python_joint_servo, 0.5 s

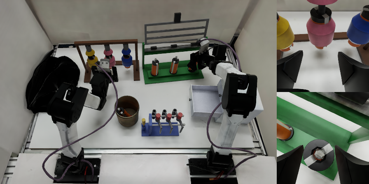R joints -6 120 83 0 -34 -22, 547 -280 93, 72 48 -50, 55 -83 -1, 62. L joints -17 112 43 64 -13 -2, 487 193 105, 99 -7 -8, -7 -100 1, 73. Camera -178 14 954, 52 1 -85, 0 -100 -2
right.servo_j([-0.103, 2.094, 1.446, 0.000, -0.593, -0.389])
right.gripper.move(0.062)
left.servo_j([-0.304, 1.958, 0.752, 1.115, -0.231, -0.035])
left.gripper.move(0.073)

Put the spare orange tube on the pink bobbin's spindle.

right.servo_j([-0.105, 2.098, 1.463, -0.011, -0.601, -0.401])
